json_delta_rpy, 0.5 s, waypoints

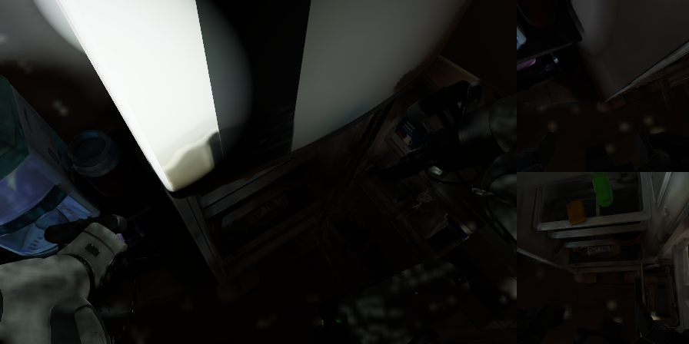R 233 -302 351, 36 23 -91, 22 -96 -16, 89. L 246 254 241, 31 -18 -93, -18 -97 13, 89. Camera 16 62 906, 46 -16 -87, -33 -95 0

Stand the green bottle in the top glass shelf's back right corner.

{"right": {"position": {"x": 21.9, "y": -81.0, "z": 111.9}, "rotation": {"roll": 16.9, "pitch": 8.2, "yaw": 18.1}}, "left": {"position": {"x": -74.6, "y": -122.2, "z": -4.0}, "rotation": {"roll": -6.3, "pitch": 5.2, "yaw": -5.7}}}
